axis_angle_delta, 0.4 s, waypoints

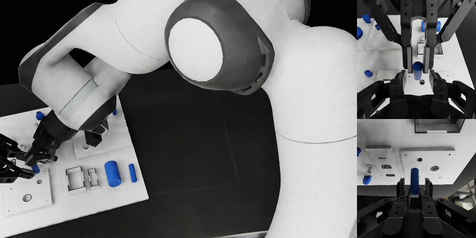R 408 252 104, -10 70 -71, -99 -14 0, 15. L 405 272 76, 9 -70 -71, -99 -14 1, 40. Camera -200 -7 858, 66 -9 -74, -14 -99 0

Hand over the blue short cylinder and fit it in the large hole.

right position: 0.0 0.0 0.0; gripper: 0.0
left position: 0.0 0.0 0.0; rotation: 0.11 -0.77 -0.62 0.3; gripper: 3.6
